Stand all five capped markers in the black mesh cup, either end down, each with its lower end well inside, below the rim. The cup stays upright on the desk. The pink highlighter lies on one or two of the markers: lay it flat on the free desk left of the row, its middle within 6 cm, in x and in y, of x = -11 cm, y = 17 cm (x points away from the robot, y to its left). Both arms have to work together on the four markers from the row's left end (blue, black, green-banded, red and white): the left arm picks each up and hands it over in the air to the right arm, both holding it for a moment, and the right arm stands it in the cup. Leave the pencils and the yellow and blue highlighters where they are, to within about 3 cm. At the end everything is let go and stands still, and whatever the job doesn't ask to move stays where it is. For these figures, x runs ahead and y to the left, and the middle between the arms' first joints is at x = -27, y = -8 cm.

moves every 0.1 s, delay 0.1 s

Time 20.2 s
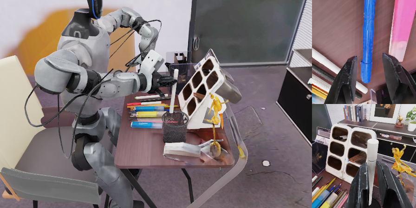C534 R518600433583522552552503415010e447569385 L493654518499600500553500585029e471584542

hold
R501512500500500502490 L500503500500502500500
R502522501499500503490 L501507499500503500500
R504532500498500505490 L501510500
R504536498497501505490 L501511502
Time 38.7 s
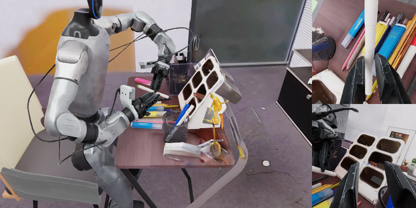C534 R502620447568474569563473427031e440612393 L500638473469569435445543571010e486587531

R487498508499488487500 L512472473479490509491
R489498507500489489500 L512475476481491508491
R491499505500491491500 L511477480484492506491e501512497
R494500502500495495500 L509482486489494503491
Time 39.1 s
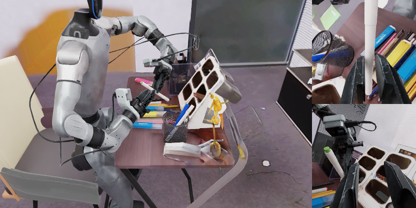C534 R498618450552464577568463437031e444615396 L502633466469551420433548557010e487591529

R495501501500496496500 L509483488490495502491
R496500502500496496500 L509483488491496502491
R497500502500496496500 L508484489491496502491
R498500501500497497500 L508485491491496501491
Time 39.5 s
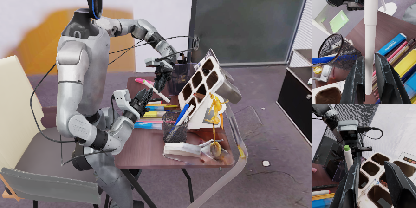C534 R496618451546462580569458441031e446616397 L503631462471545415429549550010e487593529

R498500501500498498500 L507486492492497501491
R498500501501498498500 L507486492492497501491
R498500501501498498500 L507485493493497501491
R499500500500498497500 L507486493493496501491
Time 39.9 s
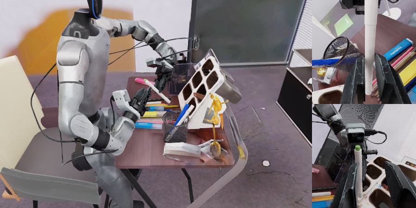C534 R495618452542459581569456443031e447617398 L504630461471539413426549547010e487594528

L506487494494497501491
L505488495495498500491
R502499498e498503503 L505489496496498499491
R502499498e498503503 L505490497496498499491
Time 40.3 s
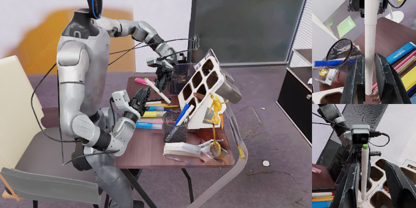C534 R493618453538460583570453446031e447617399 L504629460472537411425549544010e487595528

R504498497 L505490497496498499491
R502499498 L505491498497499499491
L504492498497499499491
L503495499
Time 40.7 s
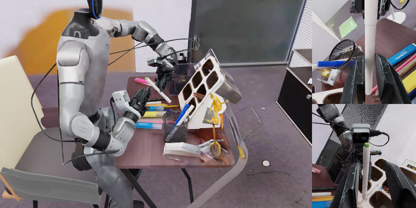C534 R495618452540459582569454444031e447618399 L505627459473535410425550542010e487595528

L502497499
L502498500
hold
hold
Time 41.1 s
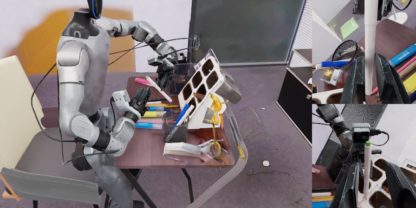C534 R494618452540459582569454444031e447618399 L505626459474534410425551541010e488595528

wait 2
R506498511
R512495521
R512493524
R509492521
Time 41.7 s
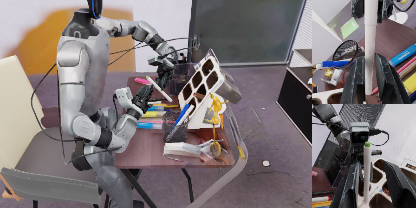C534 R498616457541459581569456443031e448619400 L505626459474534410425551541010e488595528

R506493516
R505494514
R503497509500499499469
R501498505500499499469
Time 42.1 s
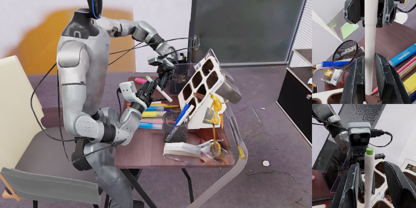C534 R500615461541459581569456443017e449620402 L506626459474534410425551541010e488595528

R499499502499499499483
R500499501500499499490
R500499501500499499490
R500499501500499499490
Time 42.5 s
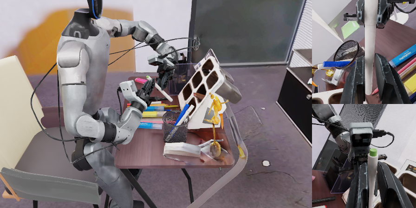C534 R500615461540459582570455444010e449620402 L506626459474534410425552541010e488595528

hold
hold
L499501500501500500514
L499501500501500500513
L499501500501500500509
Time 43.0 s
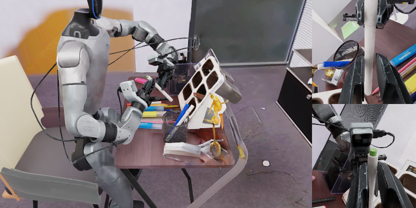C534 R500614462539459582569455444010e450620402 L505626459473534410425552542021e488595528

hold
hold
hold
R494494492 L503499513502501499500
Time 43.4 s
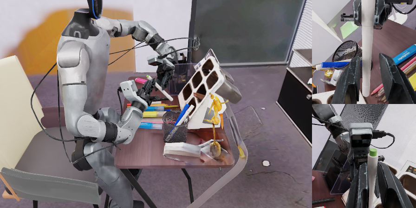C534 R500614462539459582569455444010e449619401 L505626459474535410425551542021e487594528

R488486483 L506497526504502497500
R490480477501504504490 L504502529509504494500
R497477475502509508490 L502509524513506491500
R506479477503512511490 L498517520517508490500
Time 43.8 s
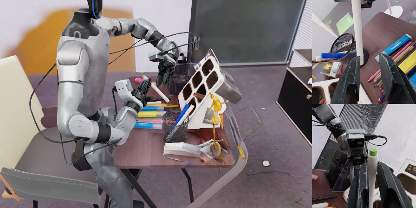C534 R496610455545462581570458442010e445614395 L507627467472545415430551550021e486591530

R512482480503514512490 L496521520519508489500
R516485482503514513490 L497522520519507489500
R516488483502514514490 L496522519519508489500
R516489484502515514490 L497521519518508489500
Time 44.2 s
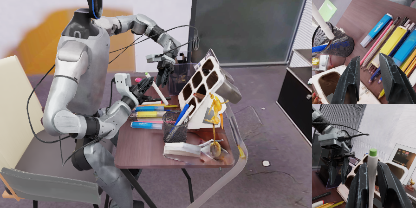C534 R501605448563469572565471430010e439606389 L505634474472567431443547568021e486588531

R516490485502515514490e491484493 L497521520519508489500e496498504
R516490485501514514490 L497521519519507489500e496499504
R516490484501514514490 L498519518518507488500
R516490484501514514490 L499519519518508488500
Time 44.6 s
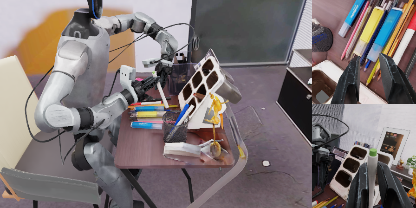C534 R506602443579482559556483419010e438599386 L504641481476584450456536582021e485586532

R515491484501514514490 L499519519518508489500
R516493484501514514490 L498519519519508489500
R518494484501514514490 L497520520520507489500
R521497485501514512490 L498519519518507489500
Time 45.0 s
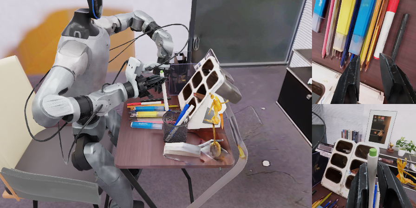C534 R512600437590496544544494410010e440592384 L503647487484595472469522593021e485585533

R520500486500512511490 L499517517516506490500
R517503487500509509490 L499513515513505492500
R514504489499507506490 L499511512511504494500
R513503491499505504490 L499509509508503495500
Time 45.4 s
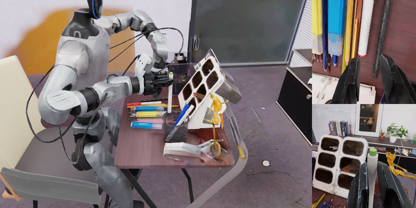C534 R518601434594507534534500406010e444590383 L503651492493599488477510597021e485585533

R512503492498505502490 L499508508507503496500
R510504492498504502490 L497507506506502498500
R508502493498503501490 L497507506505502498500
R508501493499503501490 L497506504504502499500
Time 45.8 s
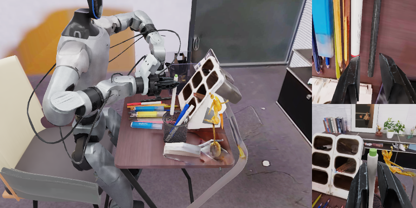C534 R521603432595511531531501405010e447591384 L503653494497600495480504598021e485585533

R507500494 L498506504504502499500
R507500494499503500490 L498506504504502499500
R507499494498503500490 L497506504504502499500
R506498496498502499490 L497505503
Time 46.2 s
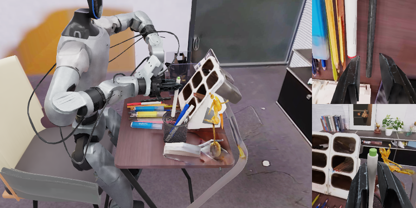C534 R523604432595513529529502404010e447592384 L503654495499600499482501598021e485586533

R504498496 L497504502e498506501
R503497496 L497503501e498506501
R503496496
R503496496498501498490
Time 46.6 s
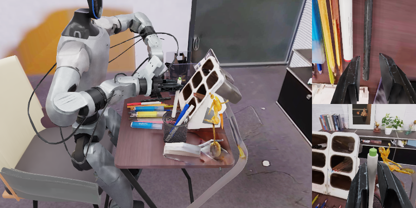C534 R523604432595514529529503404010e448592384 L502654495499600500482500598021e484587533

R502496496498502498490
R502496497
R501496498
R501497500
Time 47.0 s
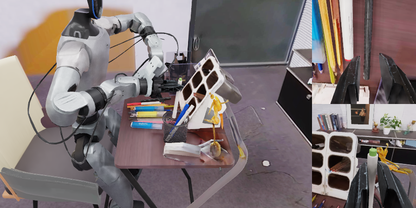C534 R523604431595513527527501404010e448592384 L502655495499600501482499598021e485587533

R500498500
hold
hold
hold
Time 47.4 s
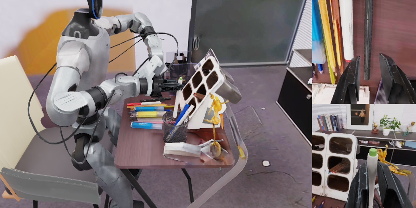C534 R524603431595513527527501404010e448592384 L502655495499600501482499598021e485588533

hold
hold
R501511500500500501490 L500503500
R503523500499500503490 L500507500
R504533499499500505490 L501509501
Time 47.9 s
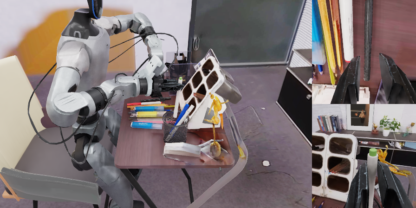C534 R524606431596513526527501404010e448594384 L502655495499600501483499599021e485588533

R504537499498499506490 L502510502
R503536500498499505490 L501510502
R503536500498500505490 L500510502
R502532500498500505490 L501509502
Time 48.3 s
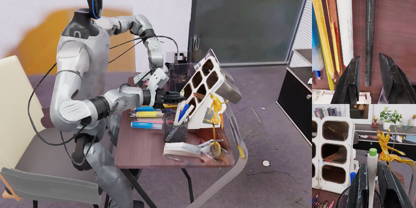C534 R526617430595519526527501404010e448600386 L502659495499600500484499599021e485590532

R502529501499499504490 L501508502
R501523501499499503490 L501508502
R501519502 L501508502
R500514502500499502490 L501505502
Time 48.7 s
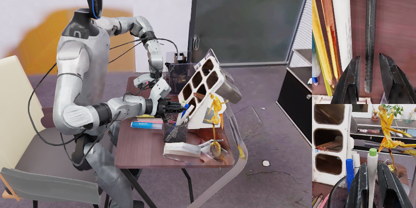C534 R526626430594523526526500404010e449604388 L502661495499600500484499599021e485591531

R500511502 L501503502
R499507502 L500503502
R499504502 L500503502
R498502502500499501522 L500503502500499500478
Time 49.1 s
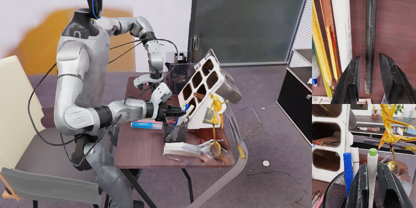C534 R527628430594523526527500404010e449605389 L502661495499600500484499599021e485591531

R498502503500499501522 L500503502500499500478
R498502503500499501516 L499503504501499500491
R498502503 L499502504501499500491
R499501503 L499502504501499500491
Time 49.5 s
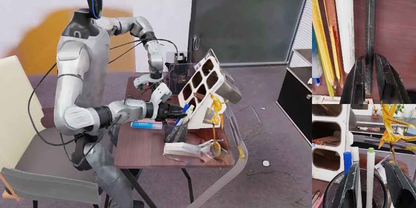C534 R526628430593524526527500404031e449605389 L502661494499600499484501599010e485591531

R499500502 L499502504
L500502504
R489495498 L498488502500498501491
R478491494 L495474499499498502491
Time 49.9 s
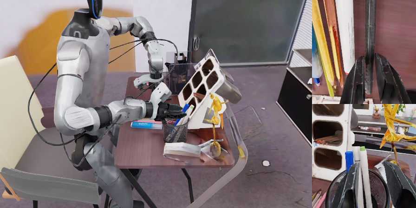C534 R525629431593525527528500404031e447604388 L502661495500600500483500599010e485590532

R472487498501496494500 L495467489491496506491
R474483505502492488500e473495498 L496468477484494509491
R479484512501488484500 L498474474481493512491
R484485514500487482500 L501476473479492512491
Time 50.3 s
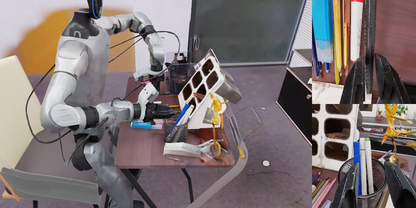C534 R515626431592517534535499406031e440602387 L501651491491599488476509597010e484587533

R487489515500486482500 L503477473479492512491
R486494514500486483500 L503476473479491511491
R484496515499486484500 L503476473479491511491e499507500
R483498515499487484500 L503475472478491511491e499509500
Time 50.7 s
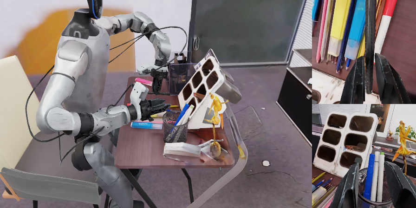C534 R511622436587497549548490413031e437606389 L501646483480592465464526590010e484588533

R482498516499486485500 L505474472478492511491
R482499516500486485500 L506472472478492510491
R483498515500486485500 L505473473478491511491
R483498515500486485500 L504473473478491511491
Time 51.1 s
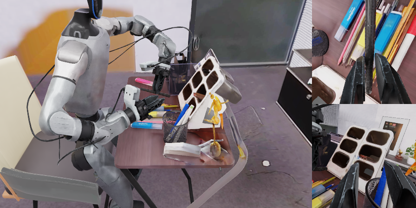C534 R506620442575480563559480422031e437611392 L502640475473578444450539578010e485591532

R482499515499486485500 L505472473478491511491
R482499515499486486500 L505472474478491511491
R483500514500487487500 L506472476479491510491
R485500512500489489500 L506475479481492508491
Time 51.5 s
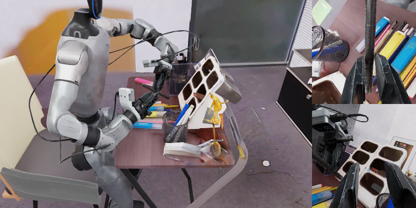C534 R501618447559468574566467433031e440615396 L502634467470559425437546562010e485594531

R487501510500491491500 L506477482484493506491
R491502506500494495500 L505482488489496503491
R493502505500495496500 L504483490490497503491
R493501504500496497500 L504484490490497503491
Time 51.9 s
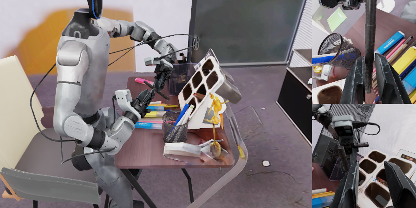C534 R498618449549463579568460438031e443617398 L503630463471548418431549553010e485596531

R494501505501496497500 L504485490490496503491
R494501504501496497500 L504485491492496502491
R495501504501496497500 L504486492492497502491
R495501504500496498500 L503486492492498502491e499506499
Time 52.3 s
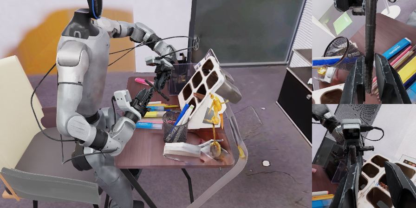C534 R496618451544460581568457441031e445618400 L503629461472542414427549548010e485597530

R495501504500497498500e499505506 L504486493492497502491
R495501503500497498500e498505506 L505486493493497501491
R498501500 L504487495495498500491
R501500497 L503489496496499500491
